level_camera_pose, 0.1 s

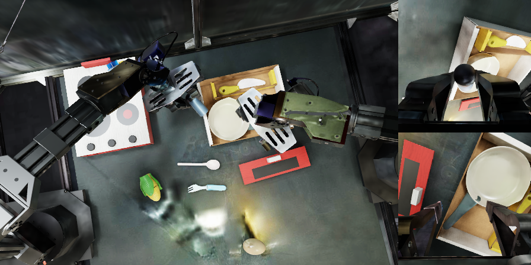R 138 664 59, -1 100 -6, -59 4 81, 59. L -13 672 132, 45 89 -7, 80 -37 47, 24. Camera 767, 0 100 7, 100 0 0
R534666265499600494441504581059 L497668283545589493580463547024

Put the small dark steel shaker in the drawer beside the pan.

R537665256498600493431504572060 L503669282544589488577470557000
